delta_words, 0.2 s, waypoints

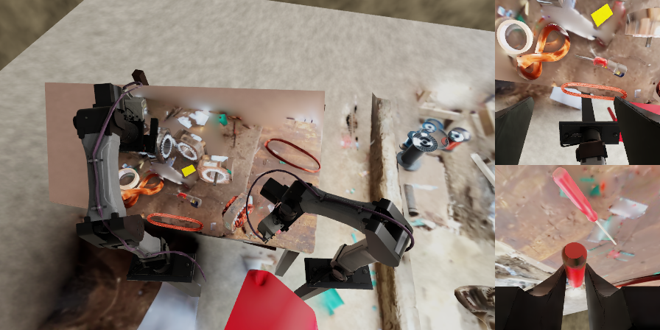R 168 902 359, 0 100 9, -66 -7 75, 19. L -325 660 473, 1 87 50, 100 1 -4, 87. Camera 982, 1 85 53, 100 -1 0

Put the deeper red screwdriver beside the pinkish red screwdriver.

R right 7 down 15 near 8 tipaway 1 ccw 16 tipright 4 close 19 L right 0
